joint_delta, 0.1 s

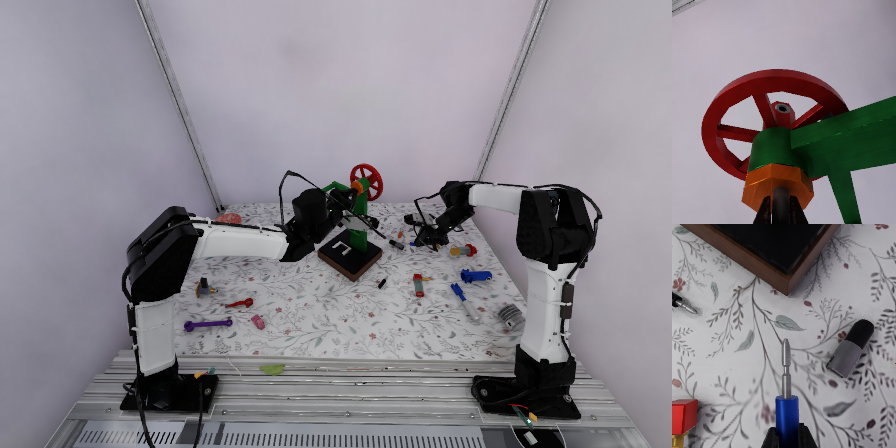R joints 9 121 94 -54 -33 -75, 423 -257 88, 8 56 -82, 99 -11 2, 11. L joints -51 114 78 38 -19 111, 410 -29 298, 84 -54 6, 23 26 -94, 9. Camera -176 4 666, 77 2 -64, 1 -100 -2

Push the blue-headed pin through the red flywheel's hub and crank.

R515449469588416652489 L499511503520500516491
